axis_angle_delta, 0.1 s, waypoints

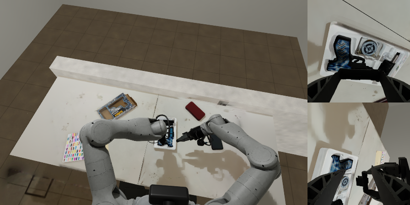R 373 -99 145, -27 78 -57, -22 52 82, 51. L 416 12 119, 22 -18 -96, 93 34 15, 63. Camera 77 49 1173, 48 3 -88, 8 -100 1

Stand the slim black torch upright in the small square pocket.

right position: 0.2 -2.6 0.2; rotation: -0.92 0.09 -0.37 9.0; gripper: 5.2
left position: 2.5 0.4 -1.2; rotation: 0.52 0.80 -0.32 3.2; gripper: 2.3
